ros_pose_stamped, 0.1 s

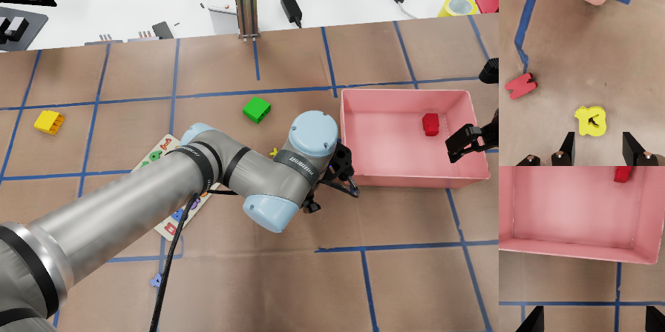R 427 -410 251, 0 0 -100, 0 -100 0, 87. L 436 -104 49, 0 0 -100, -94 -34 0, 46. Camera 186 -21 808, 41 4 -91, -4 -100 -6
right_pose: {position: {x: 0.4266, y: -0.4103, z: 0.2513}, orientation: {x: 1.000, y: 0.000, z: -0.002, w: 0.001}}
right_gripper: {position: 0.0875}
left_pose: {position: {x: 0.4361, y: -0.1039, z: 0.0486}, orientation: {x: -0.820, y: 0.573, z: 0.002, w: 0.000}}
left_gripper: {position: 0.0458}

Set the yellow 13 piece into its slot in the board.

right_pose: {position: {x: 0.4264, y: -0.4104, z: 0.2514}, orientation: {x: 1.000, y: 0.000, z: -0.002, w: 0.001}}
right_gripper: {position: 0.0876}
left_pose: {position: {x: 0.4392, y: -0.1025, z: 0.0319}, orientation: {x: -0.822, y: 0.570, z: -0.005, w: -0.001}}
left_gripper: {position: 0.0462}
